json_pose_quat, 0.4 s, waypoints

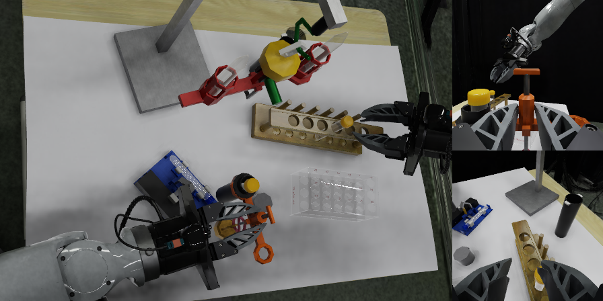R 373 -375 167, 33 70 -63, 90 -44 -2, 33. L 225 -143 184, 20 -98 6, -98 -20 0, 16. Camera 149 203 924, 22 -38 -90, -10 -93 37
{"right": {"position": [0.373, -0.375, 0.167], "rotation": [0.234, -0.767, -0.477, -0.360], "gripper": 0.033}, "left": {"position": [0.225, -0.143, 0.184], "rotation": [0.458, 0.532, -0.433, 0.565], "gripper": 0.016}}

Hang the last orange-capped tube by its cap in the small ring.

{"right": {"position": [0.375, -0.410, 0.160], "rotation": [0.210, -0.787, -0.450, -0.366], "gripper": 0.034}, "left": {"gripper": 0.000}}
